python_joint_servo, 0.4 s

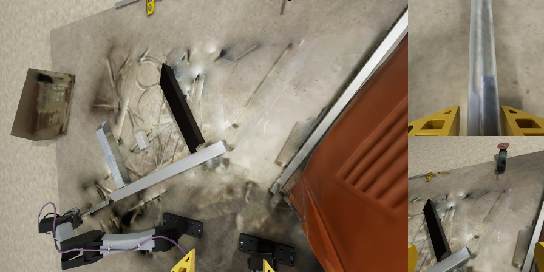R joints 16 68 111 -70 7 15, 267 -126 468, 89 12 -44, 4 -98 -18, 93. L joints 95 150 126 -21 -22 -17, -113 830 53, -42 63 -65, 85 52 -5, 27. Camera 457 -170 696, -6 36 -93, 5 -93 -36
right.servo_j([0.277, 1.188, 1.939, -1.215, 0.126, 0.264])
right.gripper.move(0.093)
left.servo_j([1.655, 2.611, 2.202, -0.370, -0.382, -0.289])
left.gripper.move(0.027)

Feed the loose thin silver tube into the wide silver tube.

left.servo_j([1.638, 2.613, 2.181, -0.345, -0.338, -0.302])
left.gripper.move(0.000)
